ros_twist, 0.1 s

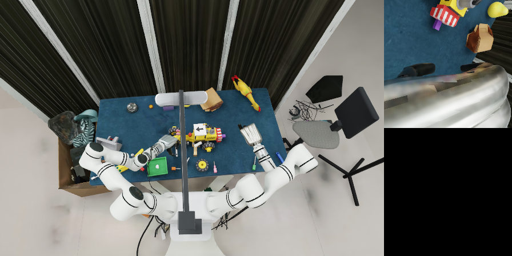R 373 -304 245, 56 20 -81, 69 43 58, 41, tips -7 86 128, -20 122 150, -18 82 83, -33 77 73, -53 77 67. L 334 78 105, -30 -37 -88, 90 -41 -13, 37, tips -4 89 141, 14 121 160, 19 77 104, 39 77 99, 54 76 80. Camera -154 7 1356, 45 -3 -89, -6 -100 0

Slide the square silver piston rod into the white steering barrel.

right_twist: {linear: {x: -0.004, y: -0.035, z: 0.005}, angular: {x: 0.01, y: 0.07, z: -0.13}}
right_gripper: {position: 0.049}
right_thumb: {thumb_x: 0.000, thumb_y: 0.000, thumb_z: 0.000}
right_index: {index_x: 0.000, index_y: 0.000, index_z: 0.000}
right_middle: {middle_x: 0.000, middle_y: 0.000, middle_z: 0.000}
right_ring: {ring_x: 0.000, ring_y: 0.000, ring_z: 0.000}
right_little: {little_x: 0.000, little_y: 0.000, little_z: 0.000}
left_twist: {linear: {x: -0.022, y: -0.049, z: -0.009}, angular: {x: 0.00, y: 0.10, z: -0.13}}
left_gripper: {position: 0.034}
left_thumb: {thumb_x: 0.000, thumb_y: 0.000, thumb_z: 0.000}
left_index: {index_x: 0.000, index_y: 0.000, index_z: 0.000}
left_middle: {middle_x: 0.000, middle_y: 0.000, middle_z: 0.000}
left_ring: {ring_x: 0.000, ring_y: 0.000, ring_z: 0.000}
left_little: {little_x: 0.000, little_y: 0.000, little_z: 0.000}
